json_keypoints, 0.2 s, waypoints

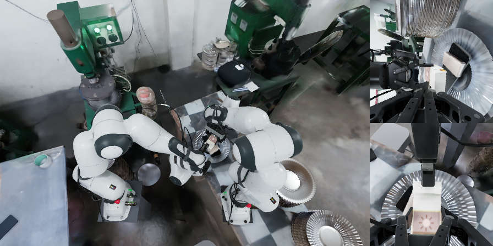R 324 -211 88, -33 24 -91, 57 82 0, 55. L 278 -175 122, 74 -52 -44, -36 25 -90, 0. Camera -193 -41 1245, 49 1 -87, 3 -100 1
{"right": {"points": [364.2, -239.5, 197.3, 302.8, -242.2, 87.6, 345.8, -180.4, 87.8]}, "left": {"points": [190.2, -113.4, 175.2, 274.9, -172.7, 113.5, 282.1, -177.7, 131.4]}}

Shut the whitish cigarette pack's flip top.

{"right": {"points": [364.1, -239.5, 197.2, 314.2, -225.8, 87.6, 334.1, -197.1, 87.6]}, "left": {"points": [191.2, -119.1, 164.9, 275.2, -179.7, 103.5, 282.4, -184.7, 121.6]}}
